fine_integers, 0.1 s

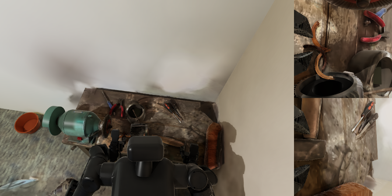R 248 -292 60, 71 -15 -69, -21 -98 -1, 64. L 312 193 39, 65 -2 -76, -4 -100 -1, 31. Camera -141 -29 1297, 54 3 -84, 3 -100 -1
24755,-29234,5996,28055,-3020,11976,6370,31171,19296,3907,29418,-623,10786,3071

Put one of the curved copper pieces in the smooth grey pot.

24773,-29226,5994,28061,-3014,11972,6468,31995,19039,1765,29399,-606,10698,2966
